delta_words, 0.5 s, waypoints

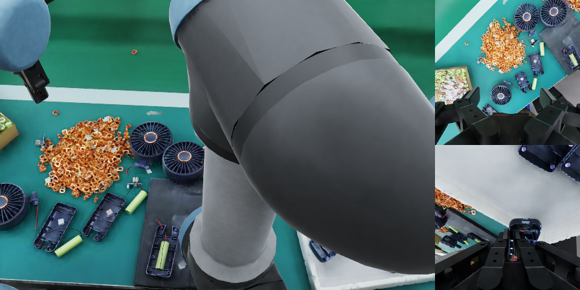R 216 747 337, -67 72 -19, 56 31 -77, 6. L -286 536 463, 0 100 -1, 71 -1 -71, 85. Camera 838, 0 84 55, 100 0 0

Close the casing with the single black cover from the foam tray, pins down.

R left 71 up 22 away 38 tipaway 22 ccw 27 tipleft 20 close 6 L right 0
